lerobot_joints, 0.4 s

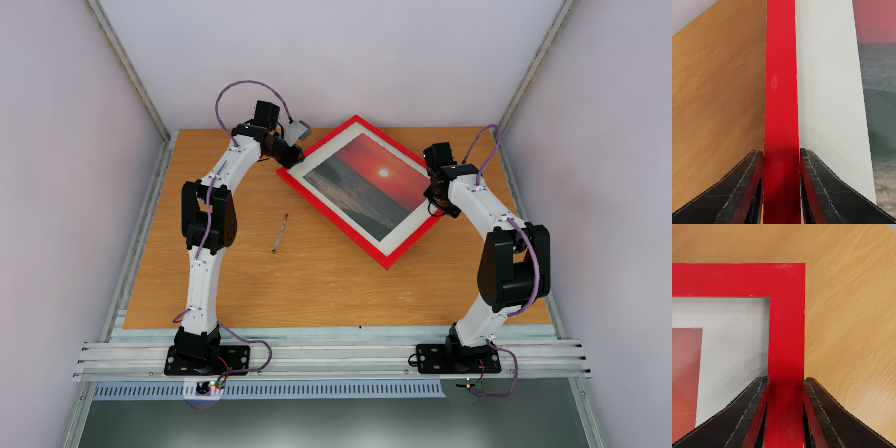R joints 9 97 74 -48 25 51, 382 -316 129, 36 -37 -85, -72 -70 0, 21. L joints -14 137 125 -44 21 25, 562 102 111, 42 -48 -77, -72 -69 3, 21. Camera -174 2 948, 51 -1 -86, -1 -100 1
{"right_j1.pos": 8.9, "right_j2.pos": 96.8, "right_j3.pos": 74.3, "right_j4.pos": -48.1, "right_j5.pos": 24.8, "right_j6.pos": 50.5, "right_grip.pos": 23, "left_j1.pos": -13.8, "left_j2.pos": 137.0, "left_j3.pos": 124.9, "left_j4.pos": -43.6, "left_j5.pos": 21.5, "left_j6.pos": 24.9, "left_grip.pos": 23}

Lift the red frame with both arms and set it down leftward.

{"right_j1.pos": 11.8, "right_j2.pos": 104.1, "right_j3.pos": 67.1, "right_j4.pos": -36.3, "right_j5.pos": 25.8, "right_j6.pos": 56.0, "right_grip.pos": 0, "left_j1.pos": -11.8, "left_j2.pos": 139.6, "left_j3.pos": 117.2, "left_j4.pos": -32.8, "left_j5.pos": 23.1, "left_j6.pos": 27.8, "left_grip.pos": 0}
